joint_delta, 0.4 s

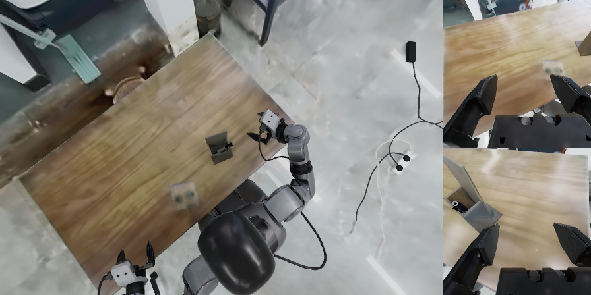R joints 5 -26 -41 -29 0 55 68, 231 -278 113, 73 33 -60, 36 -93 -6, 80. L joints 22 40 75 -51 -14 75 -82, 156 283 191, 75 -29 -59, -34 -94 3, 80. Camera 140 -46 965, 12 -10 -99, -63 -77 0

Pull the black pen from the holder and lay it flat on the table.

R508504477548534410554490
